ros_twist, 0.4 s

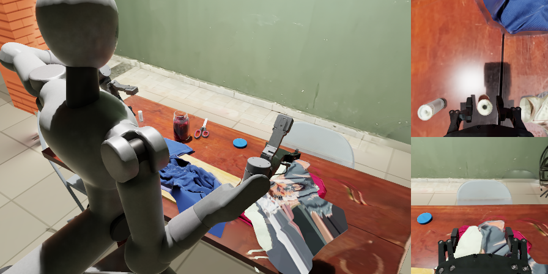R 461 -325 239, 92 26 -30, 27 -96 -1, 70. L 357 416 38, 17 -47 -87, -94 -34 0, 37. Camera -295 -740 891, 57 57 -59, 71 -70 0

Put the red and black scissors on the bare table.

right_twist: {linear: {x: 0.000, y: 0.000, z: 0.000}, angular: {x: 0.00, y: 0.00, z: 0.00}}
right_gripper: {position: 0.070}
left_twist: {linear: {x: 0.004, y: -0.010, z: 0.013}, angular: {x: 0.00, y: 0.01, z: 0.06}}
left_gripper: {position: 0.038}
